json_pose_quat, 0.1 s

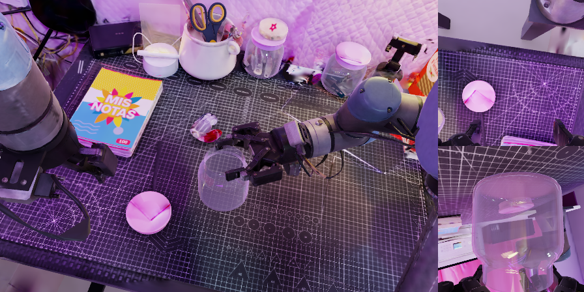R 389 36 130, -45 89 -10, -89 -43 19, 77. L 252 255 215, 17 2 -98, -12 99 0, 87. Camera 5 16 729, 57 4 -82, 20 -98 9
{"right": {"position": [0.389, 0.036, 0.130], "rotation": [0.296, -0.593, 0.447, 0.601], "gripper": 0.077}, "left": {"position": [0.252, 0.255, 0.215], "rotation": [0.087, -0.059, 0.994, 0.007], "gripper": 0.087}}

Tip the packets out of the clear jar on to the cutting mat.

{"right": {"position": [0.386, 0.033, 0.112], "rotation": [0.355, -0.630, 0.384, 0.574], "gripper": 0.044}, "left": {"rotation": [0.088, -0.059, 0.994, 0.006], "gripper": 0.088}}
